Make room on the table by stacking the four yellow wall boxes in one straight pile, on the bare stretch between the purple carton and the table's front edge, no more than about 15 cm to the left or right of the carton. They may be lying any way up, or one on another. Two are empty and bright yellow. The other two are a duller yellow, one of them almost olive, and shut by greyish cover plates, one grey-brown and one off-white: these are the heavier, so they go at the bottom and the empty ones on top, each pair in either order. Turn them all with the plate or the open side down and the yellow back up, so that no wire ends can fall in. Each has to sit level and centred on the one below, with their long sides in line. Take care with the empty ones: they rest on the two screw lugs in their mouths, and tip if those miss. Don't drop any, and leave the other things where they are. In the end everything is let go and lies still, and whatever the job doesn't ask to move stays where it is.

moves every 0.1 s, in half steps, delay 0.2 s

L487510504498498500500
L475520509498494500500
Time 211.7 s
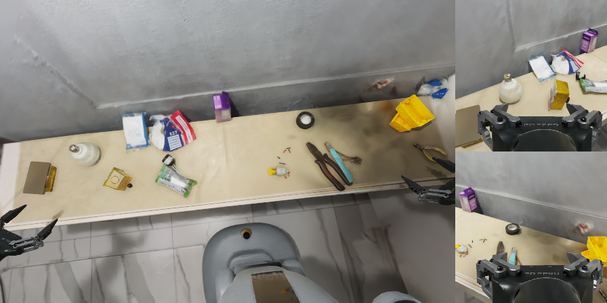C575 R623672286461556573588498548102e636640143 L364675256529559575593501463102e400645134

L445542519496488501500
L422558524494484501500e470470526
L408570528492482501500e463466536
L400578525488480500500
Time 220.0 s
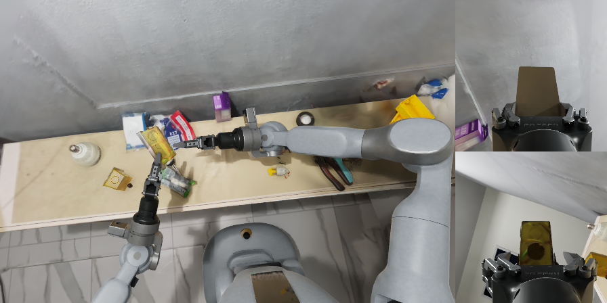C575 R450659297403479485475592529092e597629285 L448660295522472593522408467073e394652146

R482492498500500500460
R494496501500500500460
R496496499500500500460
R498498500500500500460
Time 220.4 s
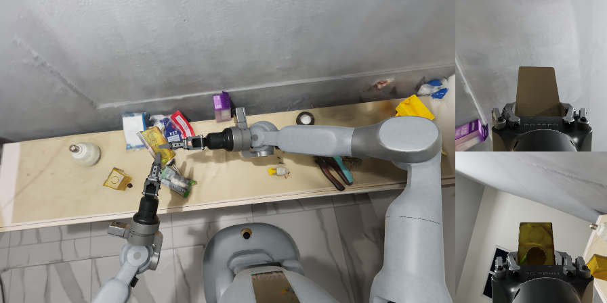C575 R447658296403479485475593529062e594629286 L448660295522472593521408467073e394652146

R498496500500500500460
R498496500500500500460
hold
L502500498500502502530
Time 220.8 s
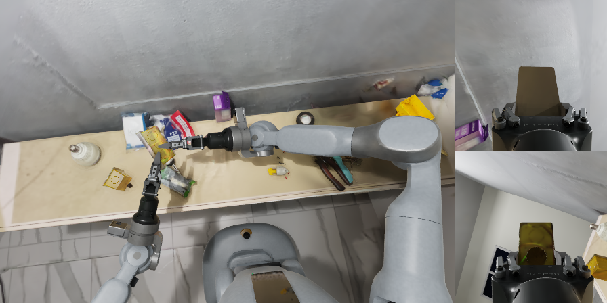C575 R447658296403479485476593529062e593629286 L448660295522472593522408467073e394652146

L502500498500502502530
L500500500500500500526
L496502501498498500510
L496502501
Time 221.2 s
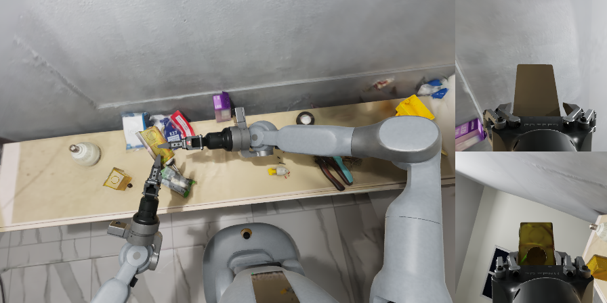C575 R446658297403479485476593529062e593628286 L449659295523472593522408467101e394652146

L496502501
hold
hold
L497502494
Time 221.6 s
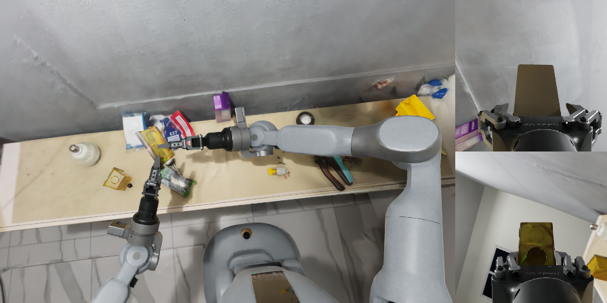C575 R446658296403479485476593529062e593628286 L449660295523472593522408467101e394651145

L496504487
R509502505 L491512459
R517502510 L486518436
R538516519511498493490 L470530436496504512479
R553532523520494486490 L461534445495508526479
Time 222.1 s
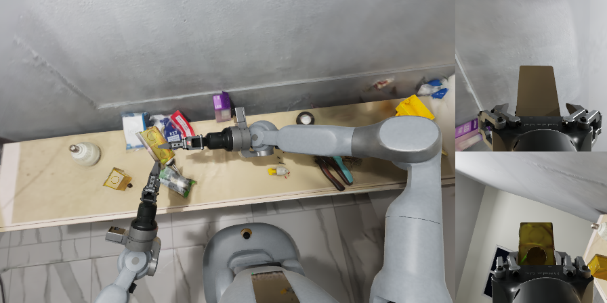C575 R448657297404478485475592529062e594627286 L447662287523472593522408467101e396646140

R560550522531492478490e515440496 L444542463490510543484
R559564512542488471490e506428497 L435546475487512555495
R558570507547484466490 L430544483486512561500
R558570507547484466490 L427546485486512561500
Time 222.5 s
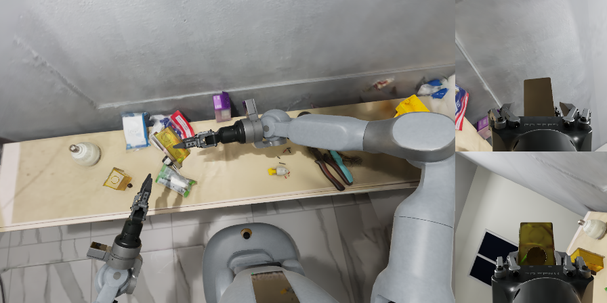C575 R458667298403497474485587547062e597619285 L438669278536486592544416470081e398633132

R557568509549484468490 L425544484486512559500
R558570507549484468490 L423544486486512559500e516496482
R556570505547486466490 L425544484486512559500e516512482
R557568499547484466490 L421540488488512559500
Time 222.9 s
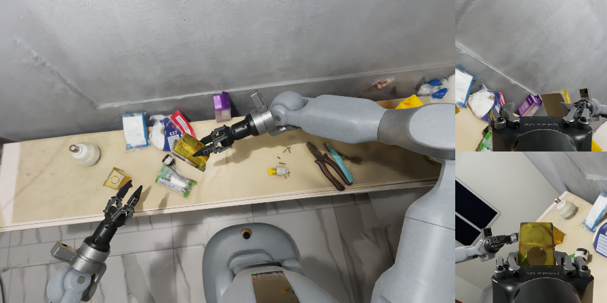C575 R470681298411530467495568573062e597605284 L425679275547514587574439471081e399625130

R557566497547482468490e500450486 L425538486488514559500
R557568497547482468490e500454486 L429540485486514559500e500508500
R557566497547484468490 L431540485486514559500e502520498
R557566497547482468490 L429534487488514559500
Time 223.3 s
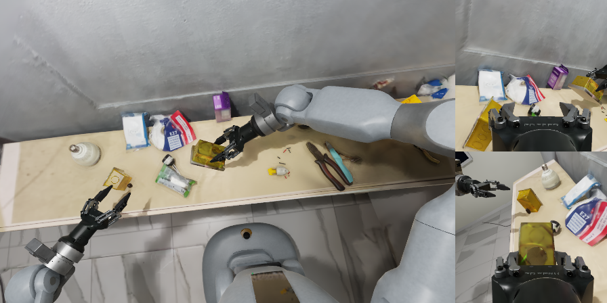C575 R482696299426561473498539592062e595594281 L410689271543543580590473466081e400624129

R553564493542482469490 L435536486487514557500
R553564493542484469490e485468490 L439538486487514555500e495508505
R541546493531488478490e497486494 L461526491491510537500e502526500
R524526489518492486490 L478510497497506522500
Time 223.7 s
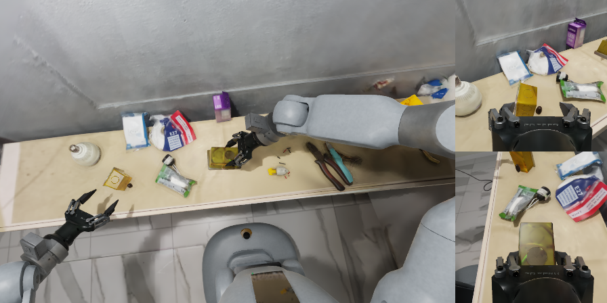C575 R494710299447584491491505599062e592585278 L394698268526566570589511457081e399625130

R510512499509498493490 L490508497499502510500
R504506499
R504504502
R504504502
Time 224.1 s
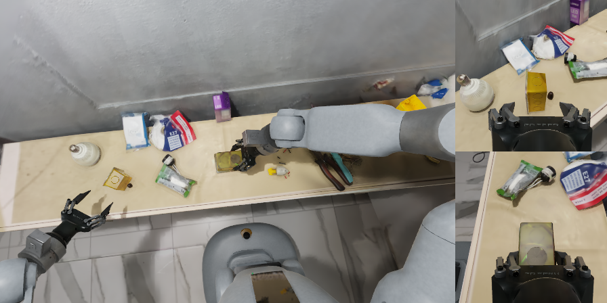C575 R495712298450587494489500599062e592583277 L392699268522569569588517455081e399627130

R504504502
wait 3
R500508500496498499490
R502514500494498499490
R501526504492500501490
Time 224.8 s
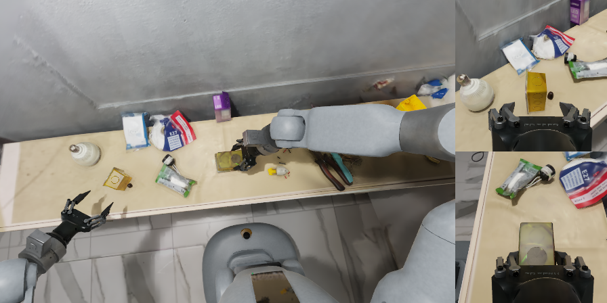C575 R496713298451587493488501599062e591585278 L392699268522569569588517455081e399627130

R502534502492498501490e510544517
R504534502e512544516
R498522502
R496512501
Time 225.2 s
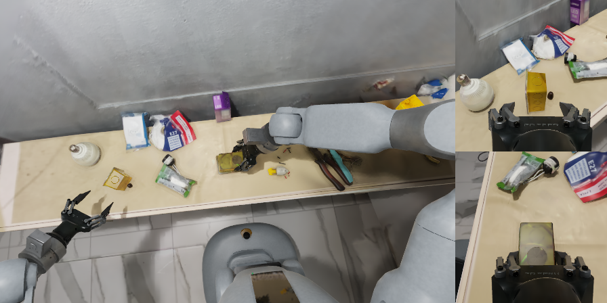C575 R497720298451586489487506599062e591590280 L392699268522569569588517455081e399627130

R498510502
R502508500e510516503
R504508499e510514503
R504508497
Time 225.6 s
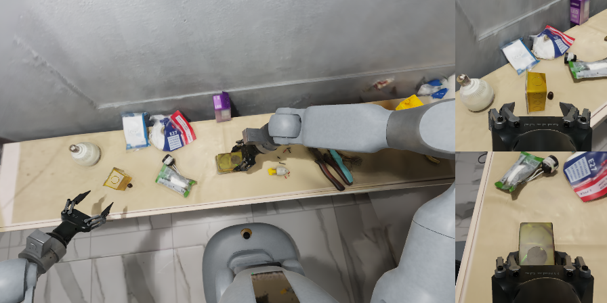C575 R495720299450586489487505599062e592592281 L392699268522569569588517455081e399627130

R506508497
R506508497
R506508497
R506508497
R506508497
R506508497
R506508497
R506508497
R506508497
R506508497
R506508497498502498530
R506506497498502498530
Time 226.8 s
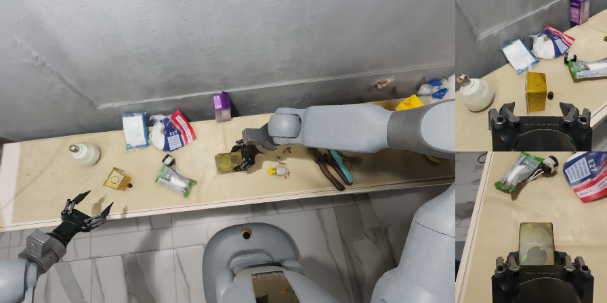C575 R496720299450586489487505599063e593593281 L392699268522569569588517455081e399627130

R504506497498500498526
R500498502500500500510
hold
hold
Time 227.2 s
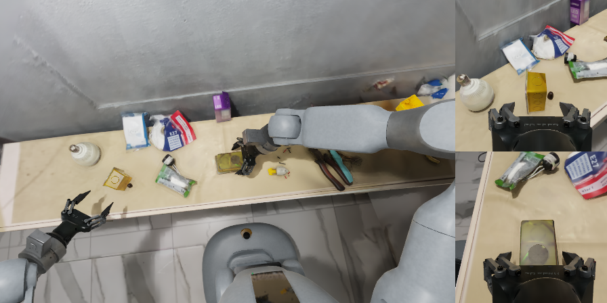C575 R496721298451586489488506599090e593593281 L392699268522569569588517455081e399627130

hold
R500488500 L503510508
R500476500 L506518519
R498444502502502502500 L513534536498502498500
R498420502505502505500 L514546546e466524546
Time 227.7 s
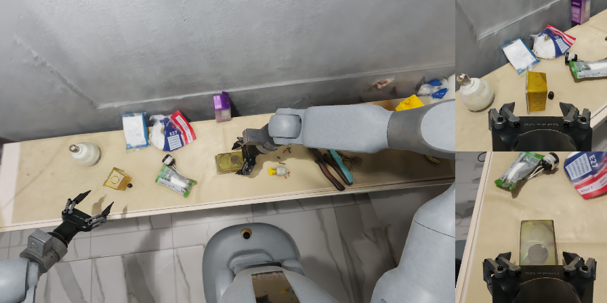C575 R497719298451587489488506599090e595591280 L393701269522569569588517456081e398628132

R500394502516506514500e576460455 L513544542e470522543
R504384501525512521500e604466441 L510538534
R507376493531514526500 L505524521500500500460
R507372489535516529500 L504514513500502500460
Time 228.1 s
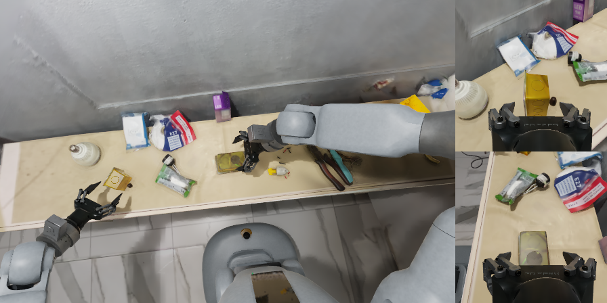C575 R497701300444583502494494600090e606585272 L395709277523569569588516455081e393630139

R507376489534516531500 L499506506500500502460
R508384487533514528500e598514426 L499502504500500502460
R504416488522508519500e567520448 L500500500498500500460
R502444488514506514500 L500500500498500500460
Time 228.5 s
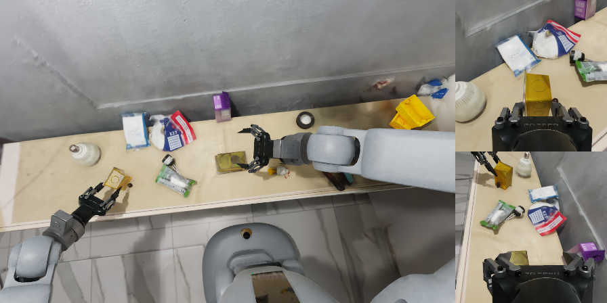C575 R499676301431566529510469595090e625582258 L396710279523569569588516455047e391630141

R501472496507504507500 L500500500500502500460
R499492494
R498496500
hold
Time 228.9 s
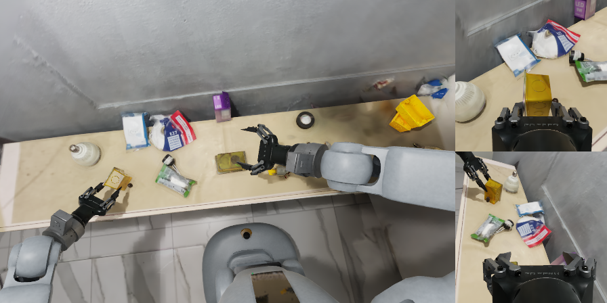C575 R500669300428560535515465592090e633584253 L396710279523569569588516455047e391630141

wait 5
L500486500
L500470500
L505440505500498498490
L514420504499498494490
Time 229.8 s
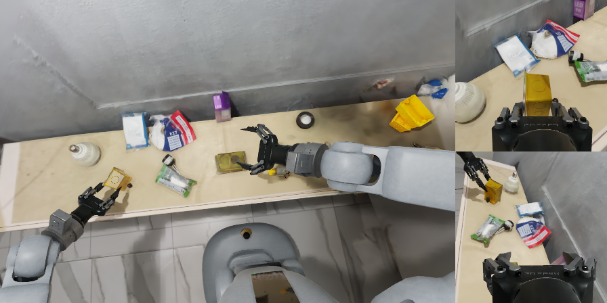C575 R500669300428560534515465592090e633584253 L396706279523569568588515454047e391631141

L556424517499500476490
L589442528499500460490
L619462533496502449490
L633472535493500443490
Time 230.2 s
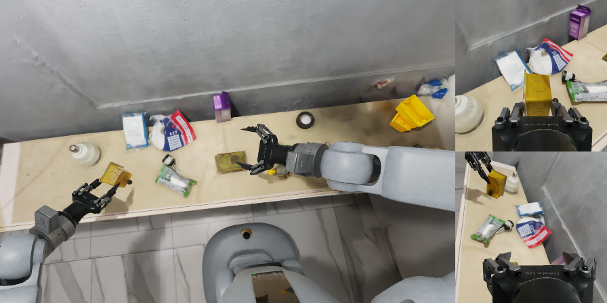C575 R500669300428560534515465592090e633584253 L406694282534565568589500455047e390631143

L634476538493500443490e469486552
L637478536493500443490e468478558
L637482532494500441490
L637480532494500441490
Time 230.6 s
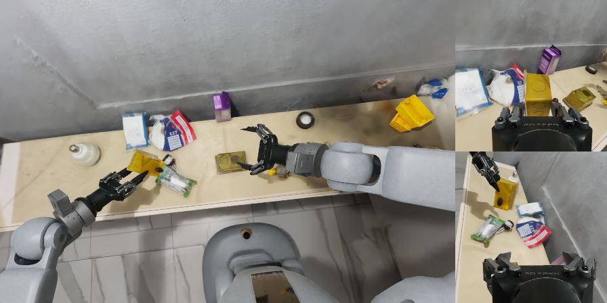C575 R500669300428560534515465592090e633584253 L437687291561544565578456456047e384630155

L637480534492500440490
L637480534492502440490
L633482531493502443490
L627486529493502447490
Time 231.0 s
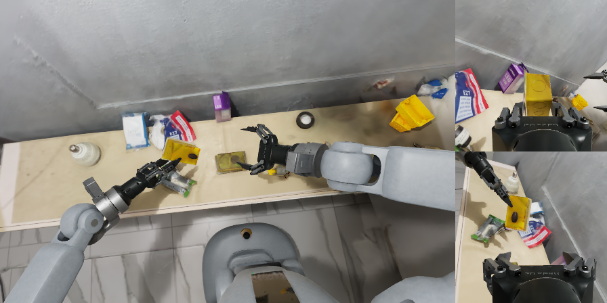C575 R500669300428560534515465592090e633584253 L466680299575515565551424459047e379625179

L593496516493502461490
L561502508495502475490
L526504505497498490490
L510500501
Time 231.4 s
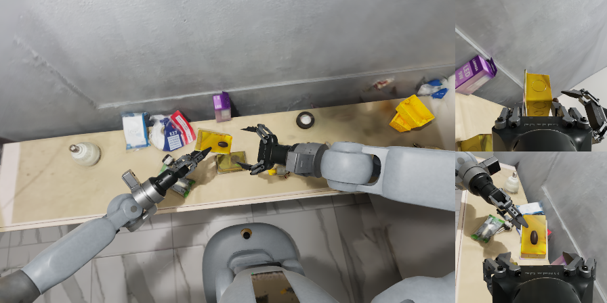C575 R500669300428560534515465592090e633584253 L482679303577498564530413462047e377620201

hold
hold
hold
hold
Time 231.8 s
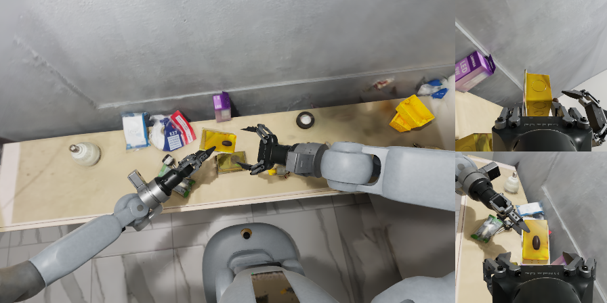C575 R500669300428560534515465592090e632584253 L483679303577498564529412462047e378620205

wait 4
R489508505
R478514511496498501500
R459532519494498501500
R446544527
R447546521
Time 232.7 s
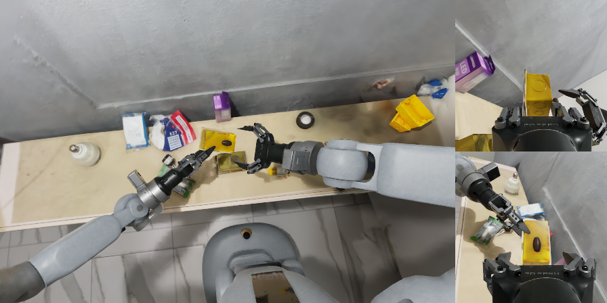C575 R495671302427560533515467593090e628585258 L483679303577498564529412462047e378620205

R456540516
R470526512498500500460
R483516506498500500460
R494508503500500500460
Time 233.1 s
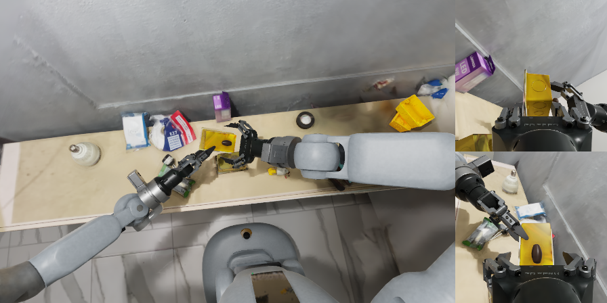C575 R486679306427560532514467593081e619586267 L483679303577498564529412462047e378620205

R496504499500500500460
R498504500500500500460
R500504500500500498460
R500504500500500498460
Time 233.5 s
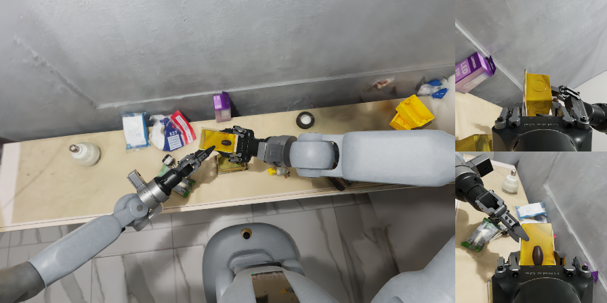C575 R486679306427560532514468594059e617587268 L483679303576498564530412462047e378620205

L502500498500502500534
L502500498500502500534
L502500498500500500531
L498502502498500500513
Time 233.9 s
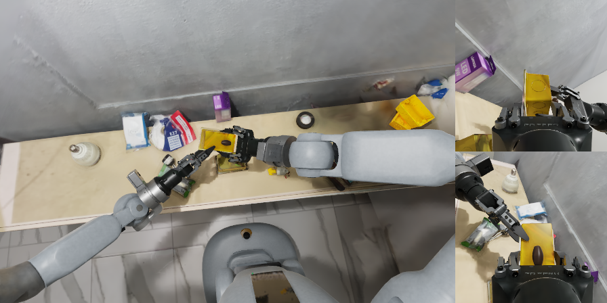C575 R485680306427561532514468594059e617587268 L483678303577497564529412461072e378620205

L498504502
L496502503
hold
hold
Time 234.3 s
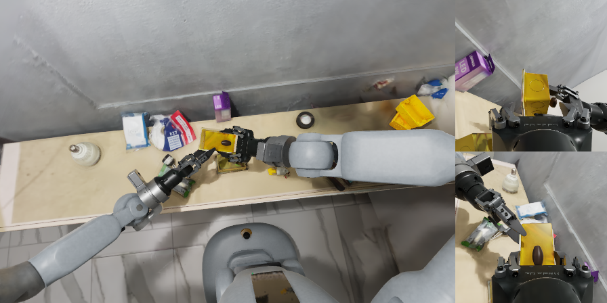C575 R486680306427561532514467593059e617587268 L483679303577498564529412462080e378620204

R500498500 L494502497
L491502493
R518494500498498500490 L469502476
R534492500 L453502460
R565520496486492486490 L436504449500498500522
R585550485473484472490 L431502441500498500522
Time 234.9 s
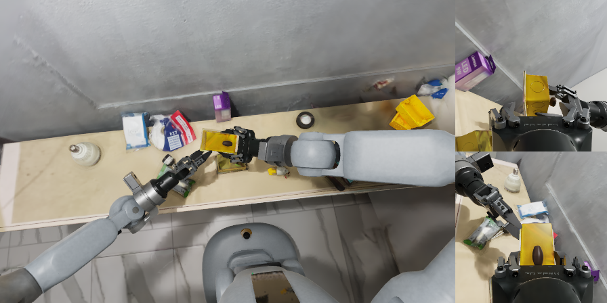C575 R489679306427561531513468594059e618586267 L477679299577498564529412462080e377621196

R599572497468482464490 L443504454500498498516
R599588495465478459490 L461502471500498498505
R575574498472482468490e466504528 L482502486
R548550502480490479490e475512525 L490500497
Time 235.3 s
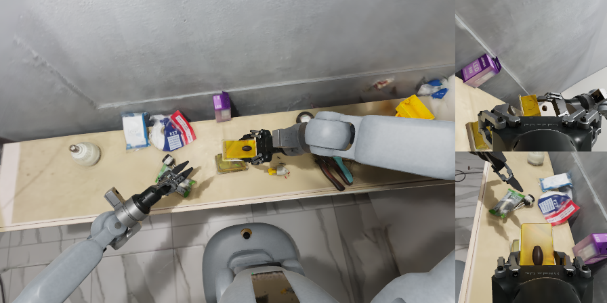C575 R509695301445583500490493599059e618584265 L466679289577497564529412462101e377623179

R520524501491496491490
R506508503
hold
hold
